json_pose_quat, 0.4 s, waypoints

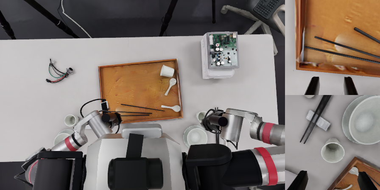R 104 -365 155, 0 0 -100, -54 84 0, 79. L 101 139 85, 0 -10 -100, 28 -95 9, 35. Camera 187 -27 1106, 5 0 -100, -2 -100 0
{"right": {"position": [0.104, -0.365, 0.155], "rotation": [0.000, -0.282, 0.959, 0.001], "gripper": 0.079}, "left": {"position": [0.101, 0.139, 0.085], "rotation": [0.047, 0.988, 0.144, -0.007], "gripper": 0.035}}

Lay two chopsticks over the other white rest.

{"right": {"gripper": 0.080}, "left": {"position": [0.123, 0.061, 0.075], "rotation": [0.010, 0.830, 0.557, -0.006], "gripper": 0.033}}
